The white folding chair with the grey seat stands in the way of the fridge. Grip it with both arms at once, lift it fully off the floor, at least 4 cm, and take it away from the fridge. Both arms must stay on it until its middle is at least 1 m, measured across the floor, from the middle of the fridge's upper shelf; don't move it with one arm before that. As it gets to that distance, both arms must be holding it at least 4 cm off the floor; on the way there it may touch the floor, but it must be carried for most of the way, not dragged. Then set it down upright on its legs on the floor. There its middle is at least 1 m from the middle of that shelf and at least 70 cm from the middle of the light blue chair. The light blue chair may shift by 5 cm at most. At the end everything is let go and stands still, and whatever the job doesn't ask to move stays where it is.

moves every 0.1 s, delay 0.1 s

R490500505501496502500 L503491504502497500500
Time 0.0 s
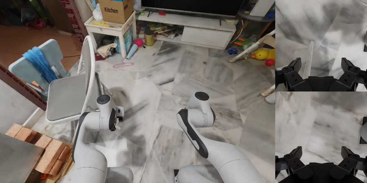C553 R575725343500600497503497400085e578637228 L449720344498600502503502400085e454638223

R479499509502492503500 L507481507504494500500
R461499517503485506500 L513466513508488499500
R446500523503480509500 L519454516511484499500
R433501529503475511500 L524442519513480499500
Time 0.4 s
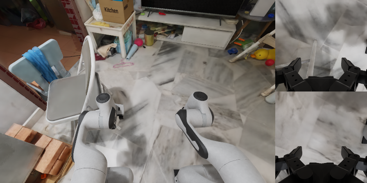C553 R569724346498600500511500401085e579637229 L450714347498600507509507401085e454638223

R425503534503472512500 L525435519515477499500
R422504538502471513500 L524431519515476499500
R421506540502470513500 L523431519515475498500
R421506541502470512500 L521431519514475498500
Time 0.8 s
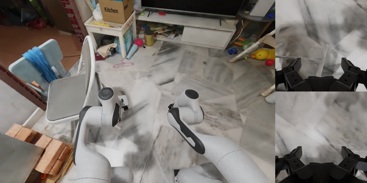C553 R548722353486599505536510407085e583634236 L457695355496597523531523408085e457640220

R422507541502470512500 L520432519514475498500
R422507541502470513500 L518432519514475498500
R422507541503470513500 L518432519513475497500
R422507541503470513500 L516432520513474497500
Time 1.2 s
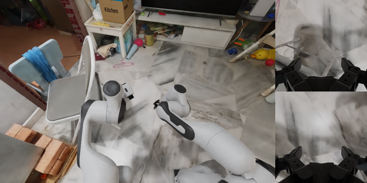C553 R524722363472596503561520423085e581630252 L463673362490592538552538423085e463640220

R422508541504470513500 L514432521513474497500
R421508541504470512500 L511431523513474498500
R421509541505470512500 L509431525512475498500
R420510541505470512500 L504430526512474499500
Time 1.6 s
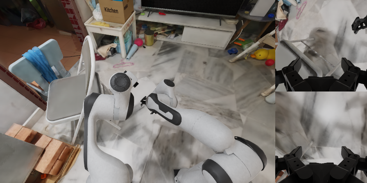C553 R502722372460592497578532446085e574630269 L468651367482584551570547447085e470641223

R419511540504470513500 L500430528512474499500
R418512538504470513500 L494429527512474499500
R417512536504469513500 L489428526512474498500
R415513535504469513500 L479429522512474498500
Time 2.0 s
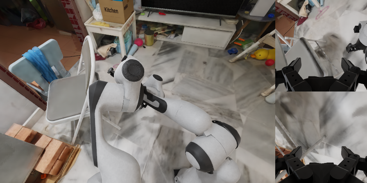C553 R479723381451587490585545473085e563634286 L469629372469575558581553474085e477639230

R414514533504469513500 L471430518513475498500
R419516530503471513500 L461441511512476497500
R424517528503472513500 L455451506511478497500
R434519523502476512500 L455466501509480498500
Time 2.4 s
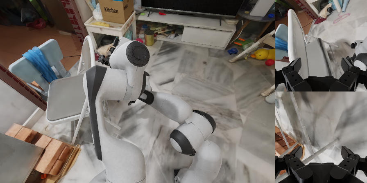C553 R456726388447582479584555501085e552644303 L460609375456567560585553503085e480637239

R443519519502479511500 L457478498508482498500
R457518512501483509500 L464488496506486498500
R467517507500486508500 L470493496505489499500
R480511504500490505500 L480496497504492500500
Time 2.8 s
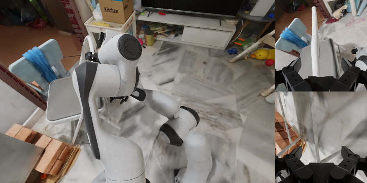C553 R440732392445578471577561518085e544656314 L448601374448563558584550521085e481636243

R489506503499494504500 L488498499503495500500
R495502502499496503500 L493499500502496501500
R497500501499497502500 L494500500501497501500
R498501500499497502500 L494500500501497501500
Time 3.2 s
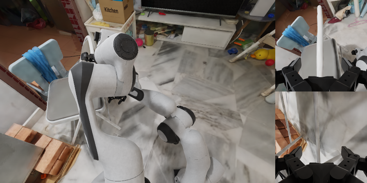C553 R437734393444577469575563522085e541661317 L446600373447562558584549524085e481636243

R498502500499497502500 L494500500501497501500
R498503501499497502500 L495501501
R498504501 L497501501
R498503501 L498502502
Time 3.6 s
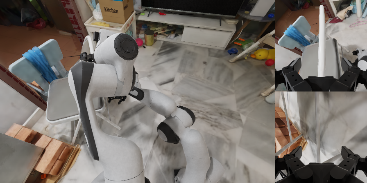C553 R437733393444576467573564523085e541661318 L445600373445562557583549526085e481636243

R498501501 L500502502
R498499500 L500502502
R499497499 L501502501
R500497499
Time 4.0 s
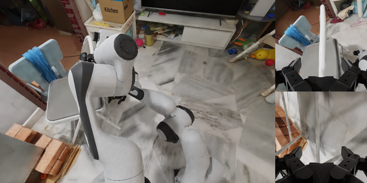C553 R437734393444576466573565523085e541663319 L444600373445561557583549527085e481636243

hold
hold
hold
hold
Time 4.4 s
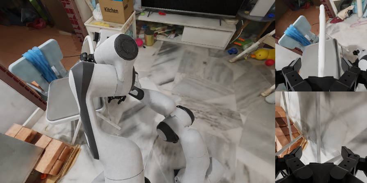C553 R436734393443575466572565524085e541663319 L444601373445561557583549527085e481636243

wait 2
R493504495 L495503509
R486509492 L491506518
R477518488 L483515528
R471527486500502499500 L477522536
R469534487501503499483 L474527538499501499485
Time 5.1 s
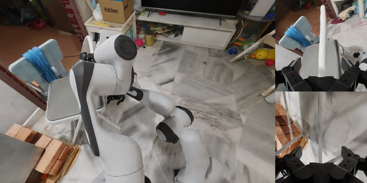C553 R434735390444575465572565524085e540664319 L442603377444560557582550528085e481636244

R470537489501503499483 L473529536499502499485
R475532491500503499470 L478525529499501499475
R481525495500504499484 L483520522500501499489
R487516499500504499480 L490512515500501499486
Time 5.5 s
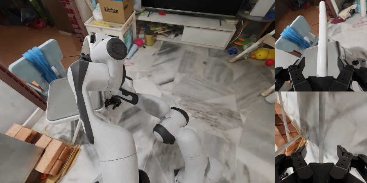C553 R426745385444575465572565525060e536667319 L434611387444561557582550527064e478634248

R490510502501504500494 L494506510
R493505504501504500495 L497502506
R494503504501504500500 L498500504
R494503503501503499500 L498499504
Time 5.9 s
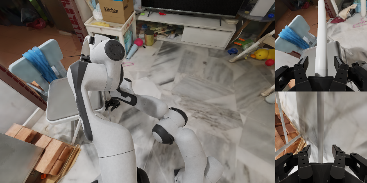C553 R424747385444575465572565524047e535669319 L432614389445561557582550526055e478634249

R495503503501503499500 L498500504
R495503503501503499500 L498500504
R495503503501503499500 L498500504
R495503502 L498500504
R496503501 L498500504
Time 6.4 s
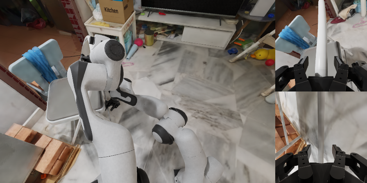C553 R424747385444575466572565524047e535669319 L432614389445561557582550526055e478634249

R498503501 L498499503
R500502501 L499498502
R501501502 L500497500
R502500502 L501497500
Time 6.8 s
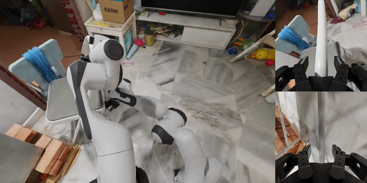C553 R422748385443576467573564523047e534669318 L431614390445561557583550526055e477634249

R502500502 L501497499
R502500501 L501498500
R502500501
R501500501
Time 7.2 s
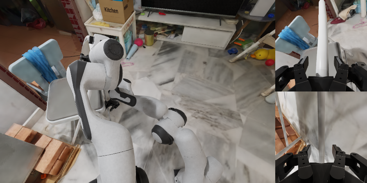C553 R423748385444576467573564523047e534669319 L432613390445561557583550527055e477634249

hold
hold
hold
hold
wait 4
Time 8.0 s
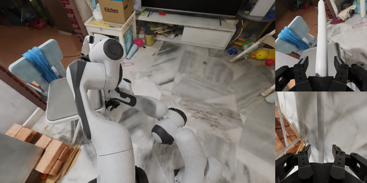C553 R423748386444576468573564523047e534669319 L432613390445561557583549526055e477634249

R500500500499500500460 L500500499499499500460
R500500500499500500460 L500500499500500500460
R500500500499500500460 L500500500500500500460
R500500499499500500470 L500500500500500500461
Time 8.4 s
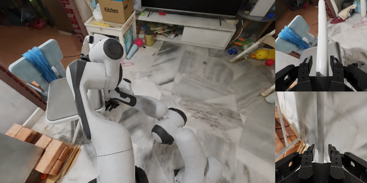C553 R423748386444576468574564523023e534669319 L432613390445561557583550526032e477634249

R500499499500499500484 L500500500500500500476
R501500499499500500488 L499499500501500499483
R501500499499500500488 L499500500501500499483
R501500499499500500488 L499500500501500499483
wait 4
R496490500500500502490 L504490500503501500490
R490481500500501504490 L508481500505501501490
R481464501500502507490 L515464500508503503490
R471447502501503510490 L522447500512504504490
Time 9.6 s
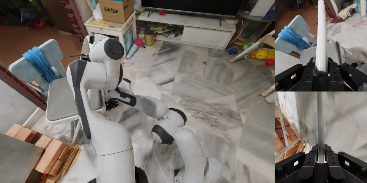C553 R423748386444576467573564523013e534669319 L432614390445561557583550526017e477633250

R467426508501504512490 L530426504515506505490
R463406513502505515490 L539406508518507506490
R476391516503508514490 L553393509517510506490
R492384516503510513490 L566387509515512506490
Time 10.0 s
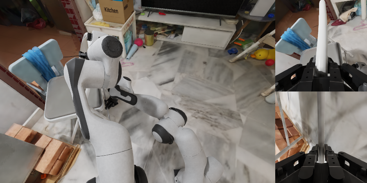C553 R421741388441574468572566522013e535668319 L432607390445559559582549528017e476633251

R514391507502513510490 L581394500512516505490
R531400497501515509490 L591403491511518504490
R544419486501518508490 L598422481510522503490
R551436477501521508490 L604439473509523503490
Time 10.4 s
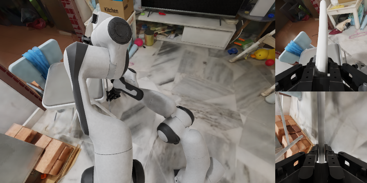C553 R431722395437573475571568518013e542659316 L445588391449554567583550522017e473632257

R556450473501523508490 L607453467508525502490
R560459472502524508490 L609461463508526502490
R563462476503524508490 L610465460509526501490
R565462481505525508490 L609465458510526501490
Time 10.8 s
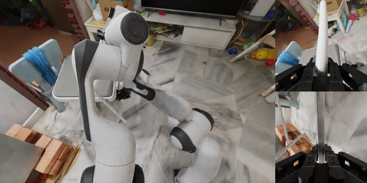C553 R452717391433573485574568502013e555643302 L466583387462555574586551505017e473632255

R565461488506525508490 L608465458511525500490
R565461494507525508490 L606464459511525500490
R565464500507525507490 L604467462511525499490
R565467506508525507490 L603470465512525499490
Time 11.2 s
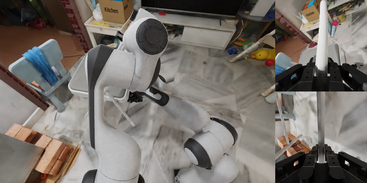C553 R475717387432573498573567487013e565633286 L489583381479556580585551487017e473632250

R552486511508522508490 L592488469512522499490
R539504513508518508490 L581505471511519499490
R519514514508513507490 L562514474511513498490
R505518513508508506490 L545516474511508498490
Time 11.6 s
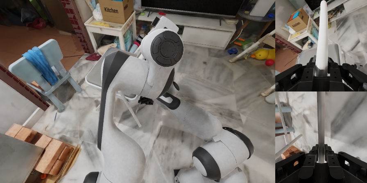C553 R495723387432572511568568473013e570631278 L509589379494557582581551471018e473633246

R494510513509505505490 L529507474511505497490
R488500515509503504490 L521497474512503497490
R488490515509502503490 L516487475511502498490
R489483514509502503490 L515481475510502498490
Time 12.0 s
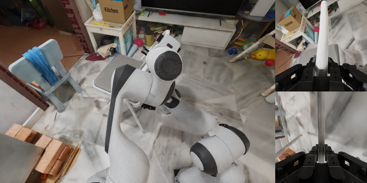C553 R499737384432573511567567469013e569631281 L513604380496559581580550467018e474635239

R492481512509502503490 L516479476509502499490
R495482511508503502490 L516480477508502499490
R498485509508503501490 L516484478507502499490
R501489508507503500490 L514488479506502500490
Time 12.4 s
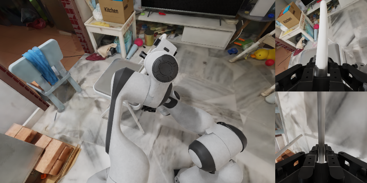C553 R499743382433574508569565469013e568632283 L511609381495561579581549467017e474636237

R502493507507502500490 L512492481504502500490
R504497505506502499490 L508496483503501501490
R506501502506501498490 L505500486502500501490
R507504500505501498490 L502504489501500501490
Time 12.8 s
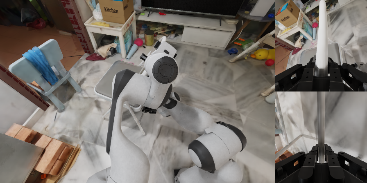C553 R501746380434575507570564469013e568632284 L511612380495562578581549466017e475636237

R506503500505501498540 L501503491501500501536
R505502500504501498540 L500501492501500500536
R505501500504502499540 L500500493501500500536
R504500500504501499529 L499499494502500501526
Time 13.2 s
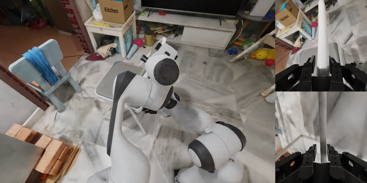C553 R501747380435576508570564469030e568632284 L512613379495562578581548466033e475636235

R505501499504501499518 L501501493501500502515
R505501499504501499506 L504503492
R505501499504501499500 L504503492
R505502497503501499500 L502504494
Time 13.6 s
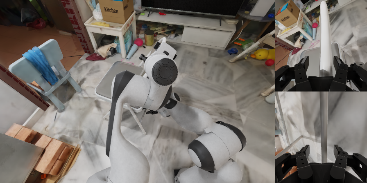C553 R501747381435575509570564470053e568632284 L511612379496562579581548467053e474636235

R505502496 L500505496
R505500496 L499506498
R504498497 L498505500
R502497499 L498503501
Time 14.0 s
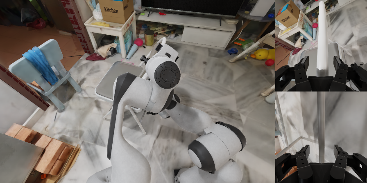C553 R502748380436576511571564470053e568632284 L512612377495561579581549467053e475637234

R501497499 L498501501
R505492498500500500532 L499494495500500500532
R509488498499500500532 L500488488501500500532
R519477496499500500530 L501479476501500500531
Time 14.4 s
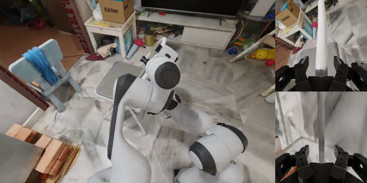C553 R503746380436576512570565471061e568632281 L512613377495561579580549467060e475637233

R527468493499499500518 L501470465500500500518
R533462490498499499506 L501464458499500500506
R537458489497500499500 L501461455
R533463488496500499500 L501465461
